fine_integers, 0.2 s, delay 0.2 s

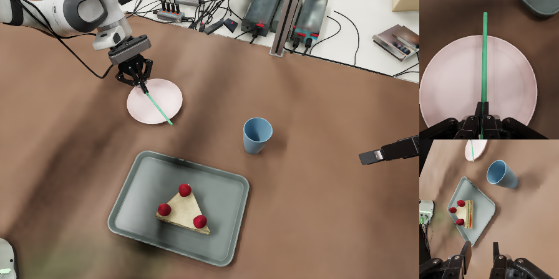R 468 -243 268, -22 67 -71, 54 -53 -66, 32. L 617 378 44, -27 -39 -88, -83 56 0, 4. Camera 159 -18 754, 44 16 -88, 34 -94 0
46798,-24306,26816,-22337,-7762,-155,3207,61731,37824,4360,12654,-23724,3142,408

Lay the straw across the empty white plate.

46799,-24307,26816,-22343,-7762,-176,3229,62894,37413,3304,12446,-23896,3243,44
